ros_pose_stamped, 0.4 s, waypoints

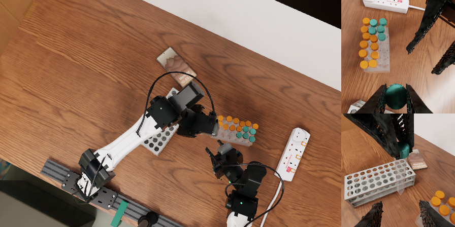R 324 -86 232, 47 80 -37, 86 -51 0, 37. L 358 -34 267, 6 -64 -76, -99 -16 5, 21. Camera 159 -11 1470, 16 8 -98, 44 -90 0
right_pose: {position: {x: 0.3240, y: -0.0860, z: 0.2321}, orientation: {x: -0.719, y: -0.411, z: -0.486, w: 0.281}}
right_gripper: {position: 0.0374}
left_pose: {position: {x: 0.3578, y: -0.0344, z: 0.2667}, orientation: {x: 0.722, y: -0.600, z: 0.245, w: 0.242}}
left_gripper: {position: 0.0207}

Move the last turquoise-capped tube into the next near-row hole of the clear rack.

right_pose: {position: {x: 0.3323, y: -0.0619, z: 0.2321}, orientation: {x: -0.721, y: -0.408, z: -0.481, w: 0.286}}
right_gripper: {position: 0.0375}
left_pose: {position: {x: 0.3378, y: -0.0574, z: 0.2727}, orientation: {x: 0.645, y: -0.671, z: 0.246, w: 0.272}}
left_gripper: {position: 0.0150}
